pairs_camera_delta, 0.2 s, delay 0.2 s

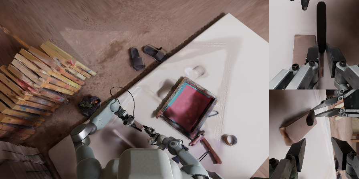R 77 308 1462, -68 -35 64, -23 -73 -64, 43. L 4 308 1491, 56 65 51, -58 75 -32, 12. Camera 1569, -1 -39 -92

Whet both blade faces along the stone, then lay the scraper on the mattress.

R: position x=+10 y=+7 z=+0 rotation rx=+5.4 ry=-0.5 rz=-4.9 grip=-7 | L: position x=+11 y=-14 z=+6 rotation rx=+0.1 ry=+0.1 rz=+0.2 grip=-12
